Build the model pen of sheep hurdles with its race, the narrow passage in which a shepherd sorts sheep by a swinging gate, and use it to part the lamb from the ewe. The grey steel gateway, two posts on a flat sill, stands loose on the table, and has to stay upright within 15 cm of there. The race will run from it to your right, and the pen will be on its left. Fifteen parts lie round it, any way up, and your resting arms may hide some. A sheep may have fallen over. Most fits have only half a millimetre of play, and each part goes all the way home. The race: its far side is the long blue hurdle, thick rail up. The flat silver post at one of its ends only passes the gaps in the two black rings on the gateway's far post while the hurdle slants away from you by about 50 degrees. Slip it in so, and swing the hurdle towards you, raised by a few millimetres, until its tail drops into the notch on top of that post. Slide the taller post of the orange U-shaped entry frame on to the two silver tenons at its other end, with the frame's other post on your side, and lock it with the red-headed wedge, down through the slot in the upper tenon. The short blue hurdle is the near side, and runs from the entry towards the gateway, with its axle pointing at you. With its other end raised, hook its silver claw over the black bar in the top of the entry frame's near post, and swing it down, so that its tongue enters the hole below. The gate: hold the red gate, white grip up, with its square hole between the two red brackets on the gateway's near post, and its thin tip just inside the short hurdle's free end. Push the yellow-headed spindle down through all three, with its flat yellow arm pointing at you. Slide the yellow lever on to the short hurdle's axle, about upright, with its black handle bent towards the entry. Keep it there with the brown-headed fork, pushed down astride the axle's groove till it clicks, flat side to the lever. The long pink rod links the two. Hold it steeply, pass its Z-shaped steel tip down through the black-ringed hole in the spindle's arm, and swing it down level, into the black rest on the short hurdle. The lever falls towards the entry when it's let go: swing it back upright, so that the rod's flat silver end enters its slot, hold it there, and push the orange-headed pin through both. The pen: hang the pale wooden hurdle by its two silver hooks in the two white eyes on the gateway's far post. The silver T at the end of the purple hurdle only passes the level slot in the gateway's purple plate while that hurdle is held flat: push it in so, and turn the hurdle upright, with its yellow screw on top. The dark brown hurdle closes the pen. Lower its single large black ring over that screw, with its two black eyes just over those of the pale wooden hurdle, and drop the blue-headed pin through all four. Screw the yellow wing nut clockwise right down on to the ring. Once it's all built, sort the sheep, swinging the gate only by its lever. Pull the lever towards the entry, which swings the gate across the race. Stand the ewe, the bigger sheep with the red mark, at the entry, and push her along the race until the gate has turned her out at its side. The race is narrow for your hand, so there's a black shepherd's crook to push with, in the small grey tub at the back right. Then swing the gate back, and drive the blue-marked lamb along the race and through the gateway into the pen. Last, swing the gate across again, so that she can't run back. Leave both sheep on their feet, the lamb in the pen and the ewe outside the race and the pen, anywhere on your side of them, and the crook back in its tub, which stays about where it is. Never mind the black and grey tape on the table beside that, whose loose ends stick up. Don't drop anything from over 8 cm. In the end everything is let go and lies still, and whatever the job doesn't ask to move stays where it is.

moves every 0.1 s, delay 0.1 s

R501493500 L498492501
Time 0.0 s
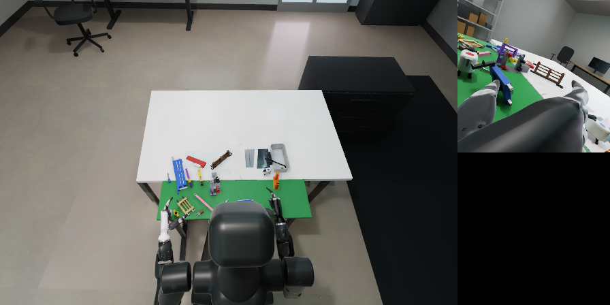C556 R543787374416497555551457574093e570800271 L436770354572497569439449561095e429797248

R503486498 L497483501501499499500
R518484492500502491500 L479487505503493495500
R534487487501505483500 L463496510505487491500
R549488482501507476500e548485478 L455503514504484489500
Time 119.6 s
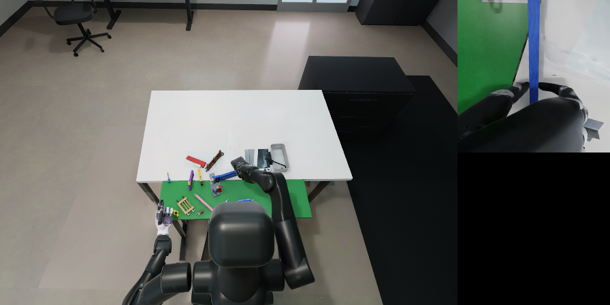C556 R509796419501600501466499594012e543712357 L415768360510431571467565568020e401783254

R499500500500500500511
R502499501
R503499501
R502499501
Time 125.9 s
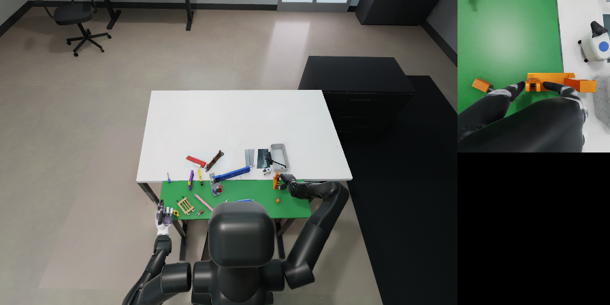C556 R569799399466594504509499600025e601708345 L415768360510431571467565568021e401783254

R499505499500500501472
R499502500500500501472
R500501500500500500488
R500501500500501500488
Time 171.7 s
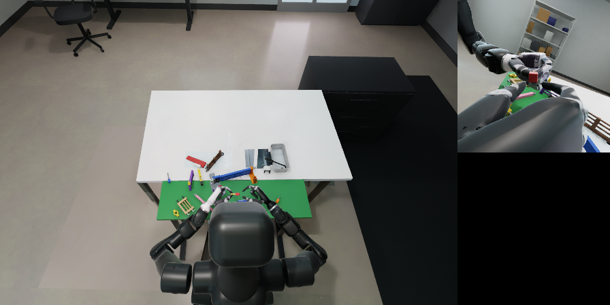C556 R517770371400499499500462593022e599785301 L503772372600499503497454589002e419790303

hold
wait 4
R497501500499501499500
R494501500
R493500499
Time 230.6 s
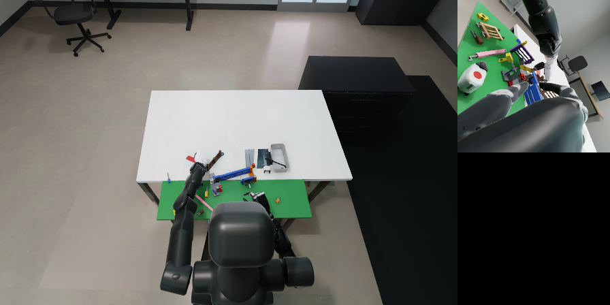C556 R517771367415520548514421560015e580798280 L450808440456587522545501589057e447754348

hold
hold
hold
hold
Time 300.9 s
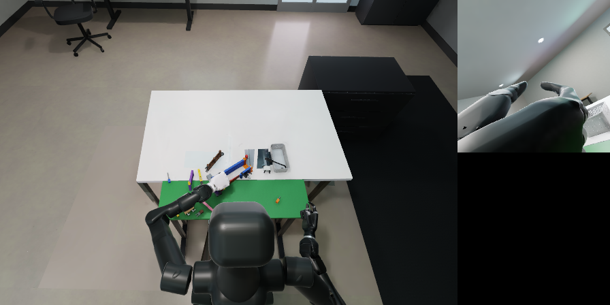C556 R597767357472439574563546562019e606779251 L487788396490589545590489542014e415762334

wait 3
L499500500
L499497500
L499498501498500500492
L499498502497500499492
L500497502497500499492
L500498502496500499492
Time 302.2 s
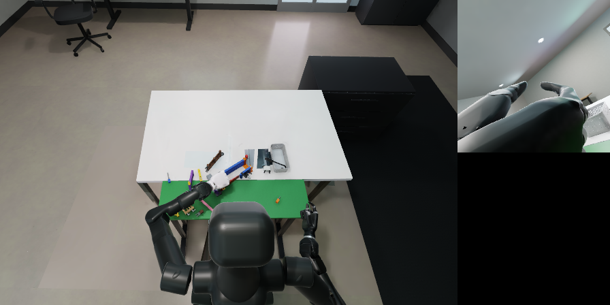C556 R597767357472439574563546562019e606779251 L487788396492591540590490543014e415760335

L499498502
L499498501
hold
L500501500
L500502500
L500503500
L500504500
L500504500
L499504500
L499505500
L499506500
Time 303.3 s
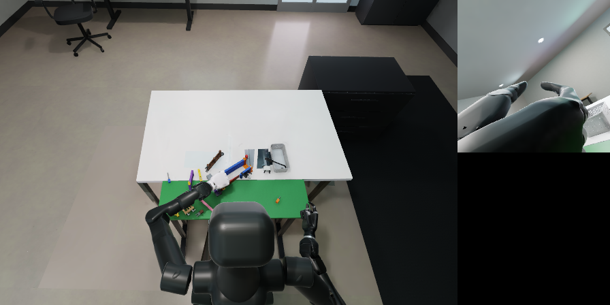C556 R597767357472439574563546562019e606779251 L487788396492592539590490543014e416760335

L498507500e497498500
L498508499e497498500
L500500500500500500492
L500500500
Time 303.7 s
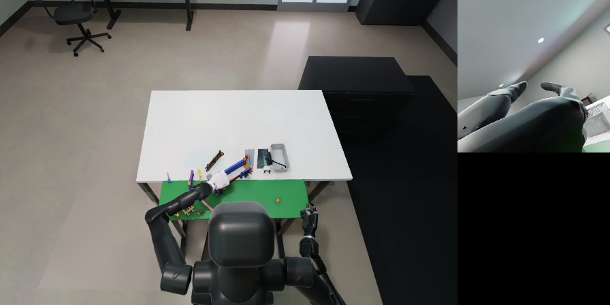C556 R597767357472439574563546562019e606779251 L488788396492591541590489542014e415760335

hold
hold
hold
L500501499500500500515
L500501499500500500515
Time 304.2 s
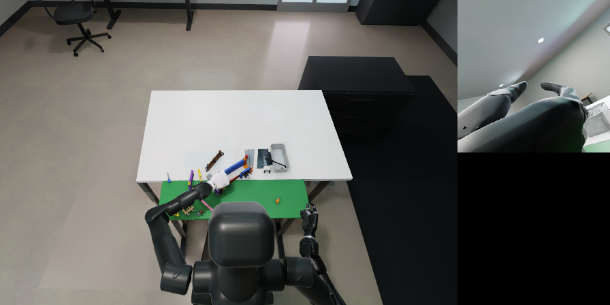C556 R597767357472439574563546562019e606779251 L488788396492591540590489542014e415759336

L500501500500500500511
hold
hold
hold
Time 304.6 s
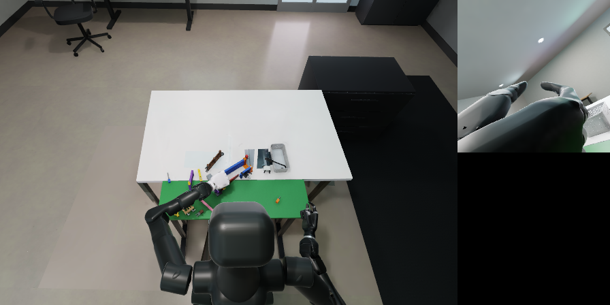C556 R597767357472439574563546562019e606779251 L488789396492591540590489542018e415759336

hold
hold
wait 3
L500500500500500500479
L500500500500500500479
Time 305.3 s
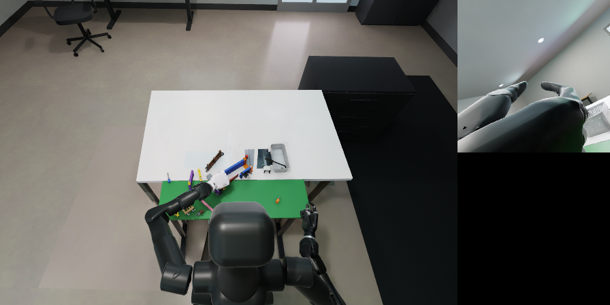C556 R597767357472439574563546562019e606779251 L488789396492591540590489542016e415759336

L500500500500500500491
L500500500500500500491
L500499500501500500491
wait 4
L500498500500500499491
L500497500500500498491
L498498500499500497491
L497500500499500496491
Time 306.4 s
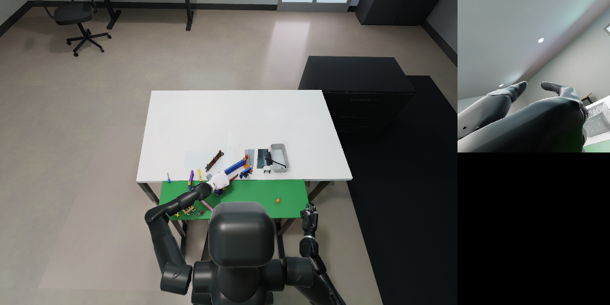C556 R597767357472439574563546562019e606779251 L487789396493591540590488543014e415760335

L499502500
L500504500
L500505499
L500506499
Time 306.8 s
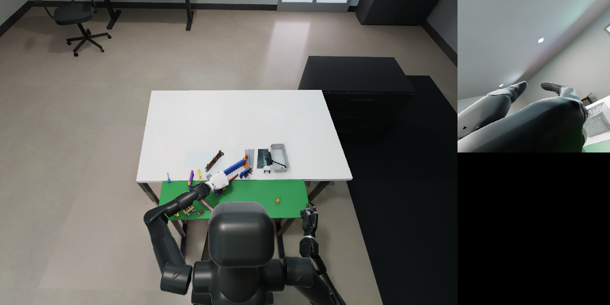C556 R597767357472439574563546562019e606779251 L487789396496591540590485542014e414760334

L500507499
L499508499
L498509499
L498510499
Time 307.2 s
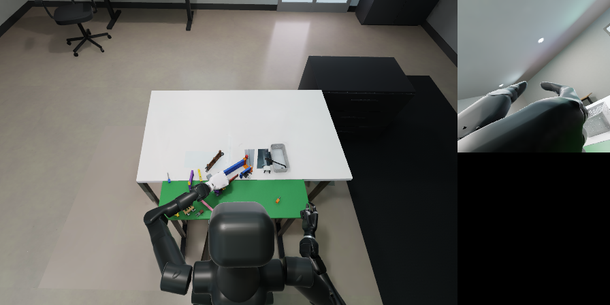C556 R597767357472439574563546562019e606779251 L487789396497591541590484542014e414761334

L498510497499499502491
L499510496
L498510496
L498510497
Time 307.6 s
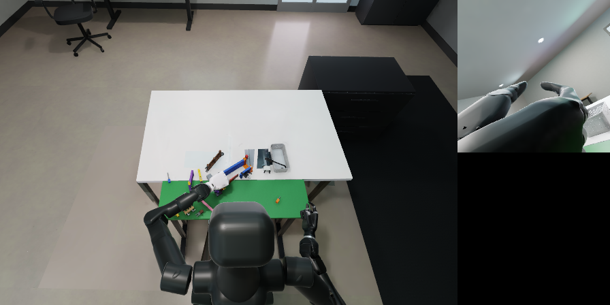C556 R597767357472439574563546562019e606779251 L488789396497591542589483542014e414761334

L498510497
L498510497
L498510497
L498510497
L498510497
L498510497
L498505499499500501491
L499501500
L499500501500500500491
L500498501
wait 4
L500500501500500500519
L499500500500500500519
L499500501500500500512
hold
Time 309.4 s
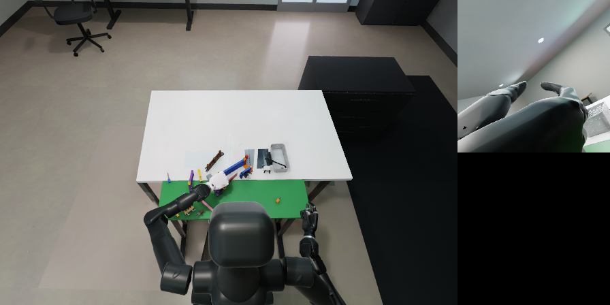C556 R597767357472439574563546562019e606779251 L487789396497590543589483542021e414761334

hold
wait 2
L497490501
L493481502
L488475505
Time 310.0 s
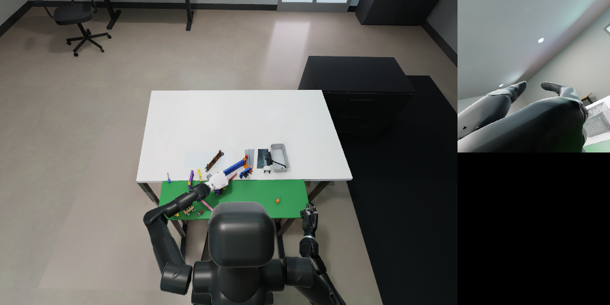C556 R597767357472439574563546562019e606779251 L487789396497591541589484542022e413761334

L486472508
L486472507
L488472506
L493482505
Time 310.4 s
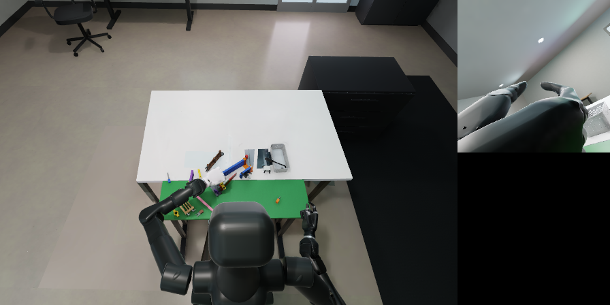C556 R597767357472439574563546562019e606779251 L482779398497591541589484542022e410755335

L496491503
L499498500
hold
hold
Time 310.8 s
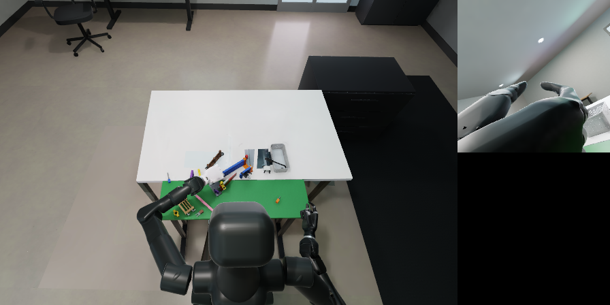C556 R597767357472439574563546562019e606779251 L481776399496591542589484542022e409752335

L502501500497499500500
L504503499493498499500
L506503499491498499500
L507502499490499498500
L509503498488498498500
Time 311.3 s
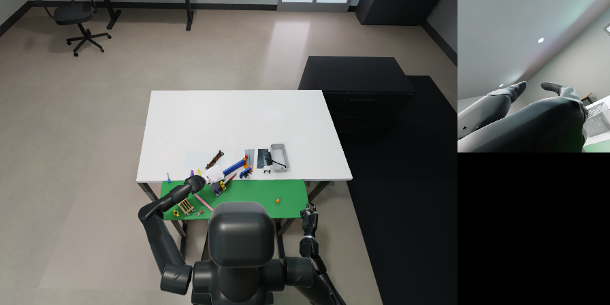C556 R597767357472439574563546562019e606779251 L482778397497595532588488546022e411751337

L510504498485497498500
L512504498485498498500e513489512
L511502500487498498500e513489512
L506500501493499500500
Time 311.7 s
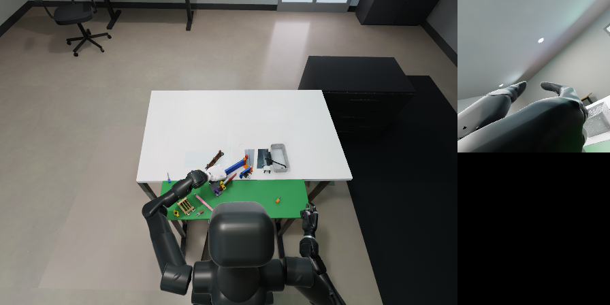C556 R597767357472439574563546562019e606779251 L485780396500599512587495550022e415749340

L505501501494499500500
L506503498492499499500
L505506499494499499500
L504507500
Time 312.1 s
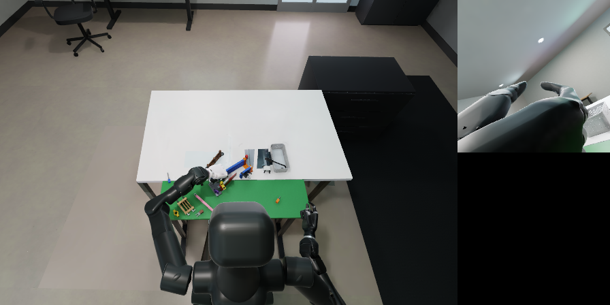C556 R597767357472439574563546562019e606779251 L487781396501600501585499552022e417748342

L503508500
L502508499499500501500
L501506499e500497501
L500503500e499497501
